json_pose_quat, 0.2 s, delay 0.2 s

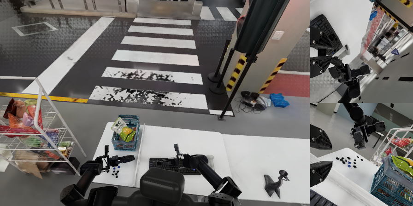R 382 40 168, 0 95 -30, 54 -25 -81, 23. L 403 218 180, 27 -96 -6, -68 -23 69, 15. Camera -101 31 1332, 69 3 -72, 6 -100 2
{"right": {"position": [0.382, 0.040, 0.168], "rotation": [0.569, -0.773, -0.227, -0.165], "gripper": 0.023}, "left": {"position": [0.403, 0.218, 0.180], "rotation": [0.589, 0.702, -0.191, 0.352], "gripper": 0.015}}

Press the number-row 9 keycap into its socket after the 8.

{"right": {"position": [0.378, 0.101, 0.212], "rotation": [0.656, -0.684, -0.258, -0.189], "gripper": 0.024}, "left": {"position": [0.397, 0.170, 0.228], "rotation": [0.662, 0.641, -0.101, 0.376], "gripper": 0.000}}
